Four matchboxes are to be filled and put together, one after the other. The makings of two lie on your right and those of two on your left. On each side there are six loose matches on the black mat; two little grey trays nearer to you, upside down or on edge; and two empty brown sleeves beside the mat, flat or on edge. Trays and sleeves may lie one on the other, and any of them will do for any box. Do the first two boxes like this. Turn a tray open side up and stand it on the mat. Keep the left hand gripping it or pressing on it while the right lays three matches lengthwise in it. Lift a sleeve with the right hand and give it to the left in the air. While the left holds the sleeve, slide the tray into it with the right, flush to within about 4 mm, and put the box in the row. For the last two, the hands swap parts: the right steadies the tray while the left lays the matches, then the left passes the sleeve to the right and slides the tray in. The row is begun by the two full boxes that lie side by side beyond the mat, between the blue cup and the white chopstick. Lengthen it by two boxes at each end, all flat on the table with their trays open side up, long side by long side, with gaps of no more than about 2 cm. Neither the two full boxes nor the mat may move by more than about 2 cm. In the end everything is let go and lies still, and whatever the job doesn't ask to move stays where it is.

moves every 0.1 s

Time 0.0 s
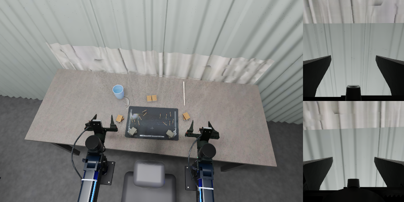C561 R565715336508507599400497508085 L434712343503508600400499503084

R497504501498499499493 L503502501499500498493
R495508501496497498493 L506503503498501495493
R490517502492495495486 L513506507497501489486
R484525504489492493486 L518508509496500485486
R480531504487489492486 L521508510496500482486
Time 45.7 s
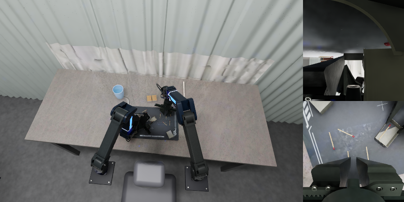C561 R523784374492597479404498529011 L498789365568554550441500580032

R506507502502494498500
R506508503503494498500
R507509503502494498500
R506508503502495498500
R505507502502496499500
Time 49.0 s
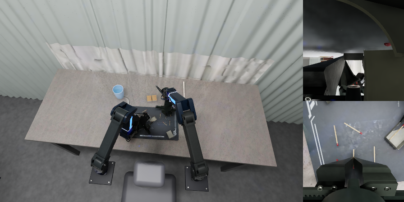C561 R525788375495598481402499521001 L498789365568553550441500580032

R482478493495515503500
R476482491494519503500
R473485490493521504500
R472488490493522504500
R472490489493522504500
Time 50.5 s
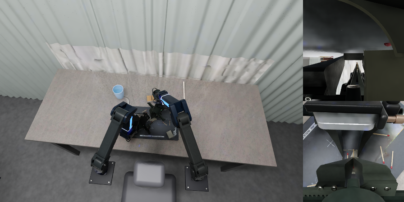C561 R498785368465590474439499579001 L498789365568553550441500580032

R501505500
R503504501
R504503503
R504501504
R503499503
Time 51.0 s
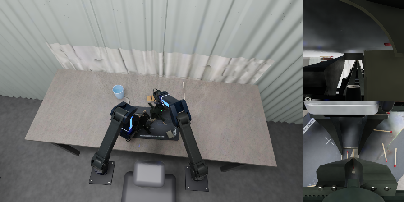C561 R499788368465590474440500580001 L498789365568553550441500580032

R503498502
R503498500
R503498499
R502498499
R502498499
R502498499
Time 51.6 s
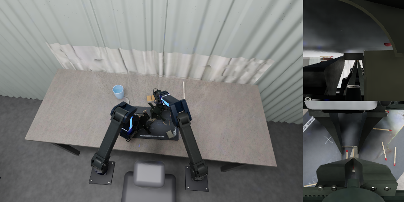C561 R499788369465590474440500580001 L498789365568553550441500580032

R501498500
hold
hold
hold
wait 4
R500498500500500500511
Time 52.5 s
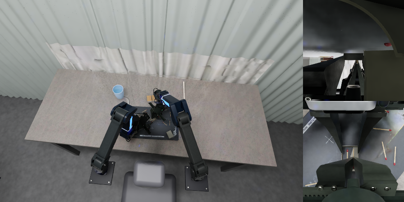C561 R499787369465590474440500580002 L498789365568553550441500580032

R500497499500500500511
R501491500501499500508
R502485501502497499500
R506484503503491498500
R509488504505485497500
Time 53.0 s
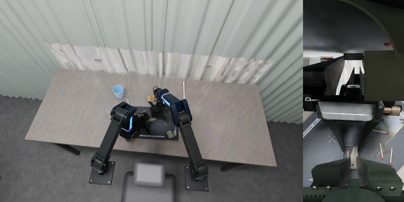C561 R500783370467591473435499576011 L498789365568553550441500580032

R513494505506481496500
R516500506506479496500
R517504506506478496500
R518505506506478495500
R517505507507477495500
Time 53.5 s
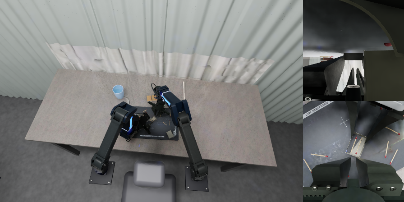C561 R506782372481595474414497551011 L498789365568553550441500580032

R516505507507477496500
R515506507507478496500
R513507507506481496500
R510506506505485497500
R507506505504488498500
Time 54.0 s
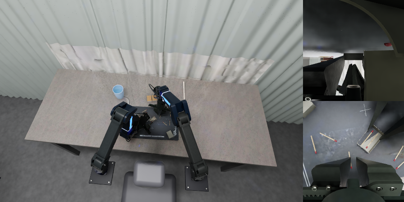C561 R512785375493597478403498524011 L498789365568553550441500580032

R505506504504490498500
R505508503503491498500
R504507503503492498500
R502507502502494499500
R501507502502495499500
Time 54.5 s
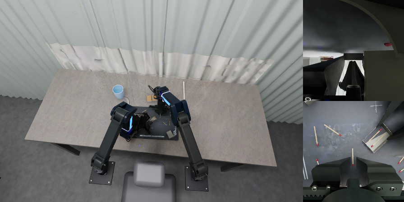C561 R514787376497598480401499513011 L498789365568553550441500580032

R501506501501497499500
R500503500
hold
hold
hold
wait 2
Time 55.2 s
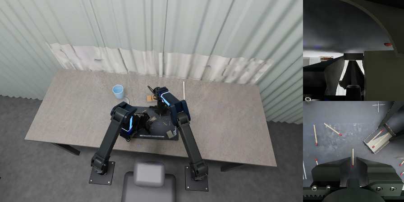C561 R514788376498598481401500511011 L498789365568553550441500580032

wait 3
R500502500
R500505500
R500506500
R500508499
R500505499
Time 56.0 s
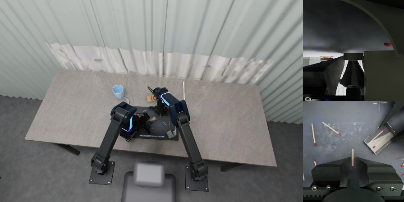C561 R514790376498598481401500511011 L498789365568553550441500580032

R500503500
hold
hold
hold
hold
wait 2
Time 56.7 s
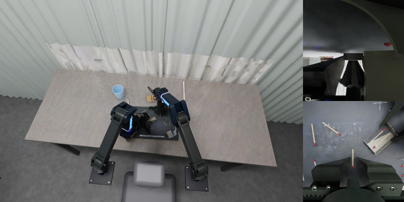C561 R514790376498598481401500511011 L498789365568553550441500580032

hold
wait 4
R501501499500500500495
R501501499500500500495
R499499499500500501494
R497497500
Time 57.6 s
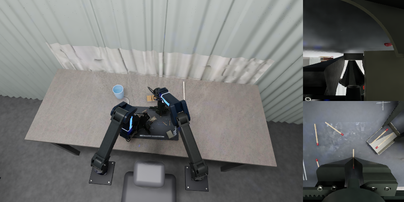C561 R515790376500598481401502511001 L498789365568553550441500580032

R496491499499502502500
R495484498499504503500
R491481496497511504500
R489479495496516504500
R487482492494520504500
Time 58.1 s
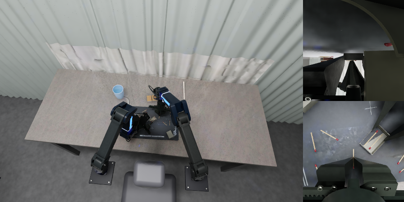C561 R512787374493597478403498524001 L498789365568553550441500580032

R485484491494522504500
R484487490493522504500
R483489491494522504500
R483490491494522504500
R483490492494523504500
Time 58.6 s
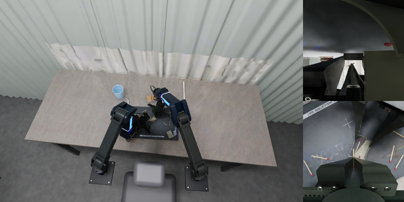C561 R506785369480594473416498554001 L498789365568553550441500580032

R483491492494523504500
R483492493494523504500
R485495495495521503500
R487497497495518503500
R492499500497513502500
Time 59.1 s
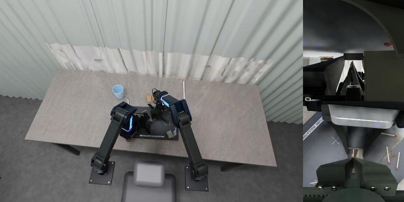C561 R500786366468591473435500576001 L498789365568553550441500580032

R496500502499508502500
R499499502499505501500
R501499503
R503500504
R503498504
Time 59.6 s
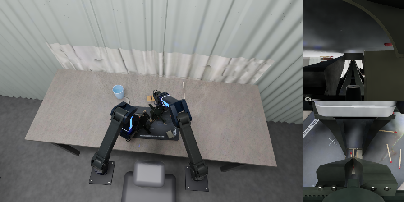C561 R499788366466590473440500580001 L498789365568553550441500580032

R503496504
R503496504
R503496504
R503496503
R503496503
R503496503
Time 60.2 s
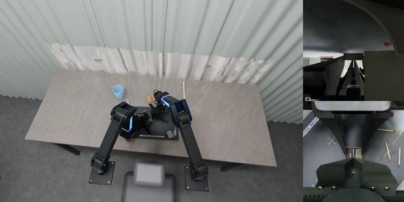C561 R500788367465590473440500580001 L498789365568553550441500580032

R503497502
R500497501
R499497500
R499497500
R499498500
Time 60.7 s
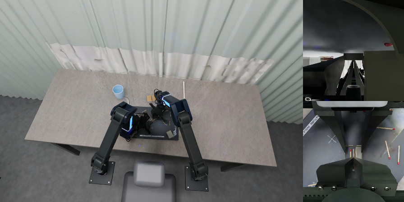C561 R501788368465590474441500580001 L498789365568553550441500580032

hold
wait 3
R500499500500499500511
R499498500500499500511
R500491500501501501508
R502486500500503501500
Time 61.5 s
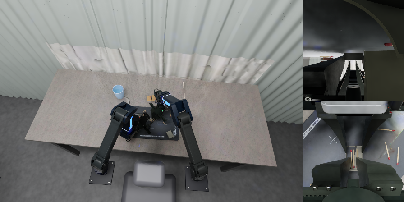C561 R500786367465590474440500580010 L498789365568553550441500580032

R507481501501508502500
R512481501500514502500
R519485504500519503500
R522489506501522504500
R525492505501523505500
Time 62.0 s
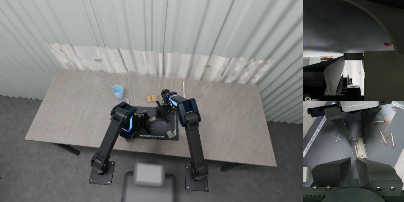C561 R507778367458589483458498591010 L498789365568553550441500580032

R524493506501523505500
R524494507501523505500
R524494506501522505500
R525495506502522505500
R525495506502522505500
